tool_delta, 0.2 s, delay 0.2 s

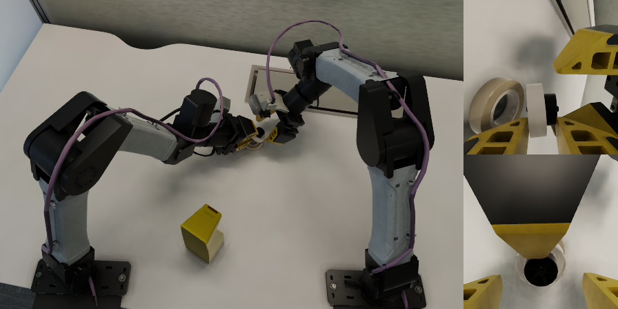R 84 741 472, -61 76 -21, -33 0 94, 60. L 49 745 455, 84 47 28, 44 -88 16, 20. Camera 792, 0 88 47, 100 0 0

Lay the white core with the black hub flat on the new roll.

R500499518501500500499 L501500500500501499496
